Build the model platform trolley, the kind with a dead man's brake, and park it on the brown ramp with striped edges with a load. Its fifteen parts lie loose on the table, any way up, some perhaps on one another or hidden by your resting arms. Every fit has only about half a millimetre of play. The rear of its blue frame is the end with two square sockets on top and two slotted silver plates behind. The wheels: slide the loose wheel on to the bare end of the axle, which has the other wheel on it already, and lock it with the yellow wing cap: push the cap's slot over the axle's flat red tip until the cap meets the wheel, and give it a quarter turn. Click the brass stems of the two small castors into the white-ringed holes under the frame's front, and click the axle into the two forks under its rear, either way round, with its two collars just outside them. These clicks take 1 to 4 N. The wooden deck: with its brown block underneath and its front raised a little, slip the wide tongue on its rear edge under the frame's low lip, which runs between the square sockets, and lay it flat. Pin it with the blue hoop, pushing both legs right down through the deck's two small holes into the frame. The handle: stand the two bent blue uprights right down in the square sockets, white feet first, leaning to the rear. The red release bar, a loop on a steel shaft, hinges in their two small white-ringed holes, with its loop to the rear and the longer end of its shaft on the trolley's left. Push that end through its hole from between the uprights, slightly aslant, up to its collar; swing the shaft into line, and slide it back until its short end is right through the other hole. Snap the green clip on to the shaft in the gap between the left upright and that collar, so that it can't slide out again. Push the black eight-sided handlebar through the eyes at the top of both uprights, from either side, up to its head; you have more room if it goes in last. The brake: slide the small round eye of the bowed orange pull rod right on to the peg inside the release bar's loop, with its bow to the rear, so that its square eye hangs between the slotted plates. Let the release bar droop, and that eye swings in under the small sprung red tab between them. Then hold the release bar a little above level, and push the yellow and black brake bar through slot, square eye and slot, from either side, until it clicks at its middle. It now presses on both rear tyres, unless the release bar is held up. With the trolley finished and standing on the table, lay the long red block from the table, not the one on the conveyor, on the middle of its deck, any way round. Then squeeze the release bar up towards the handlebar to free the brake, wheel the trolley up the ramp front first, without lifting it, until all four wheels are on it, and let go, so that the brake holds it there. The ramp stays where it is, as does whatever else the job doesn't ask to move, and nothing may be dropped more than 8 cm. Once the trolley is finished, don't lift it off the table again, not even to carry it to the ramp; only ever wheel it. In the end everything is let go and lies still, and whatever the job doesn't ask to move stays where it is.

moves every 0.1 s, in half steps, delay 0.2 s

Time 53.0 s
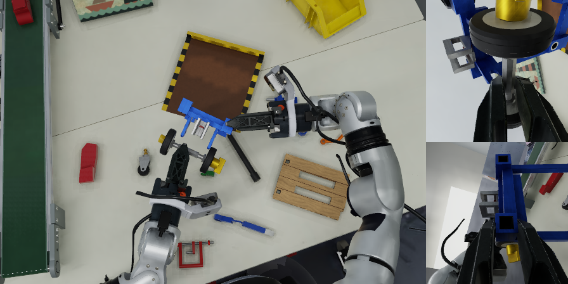C570 R504687322400506495504594534018e562677291 L487694317524504597481598500009e447698241

L513496500
L511496498
L512496496
L512494496
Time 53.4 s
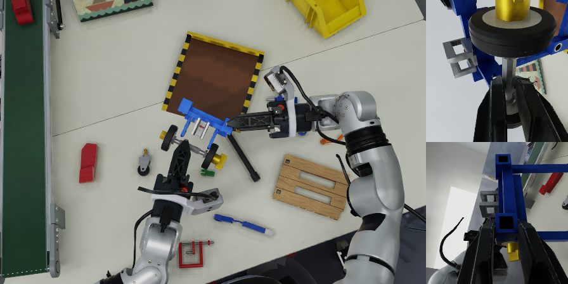C570 R504687322400506495504594534018e562677291 L488694318524505597481598500010e448698242

L512494496
L510494497
L505496498
L503496499
L503496499
hold
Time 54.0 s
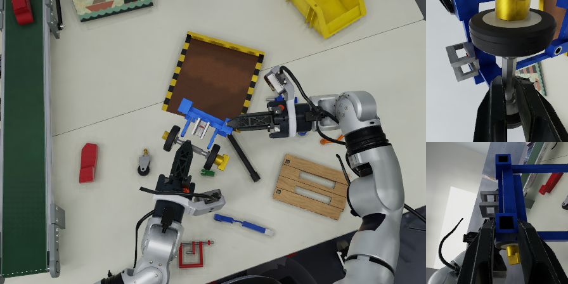C570 R504687322400506495504594534018e562677291 L489694318525504597481598500010e448698243

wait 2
L500500500499500497491
L502500501498500495491
L503498503
L502498507
L502498511
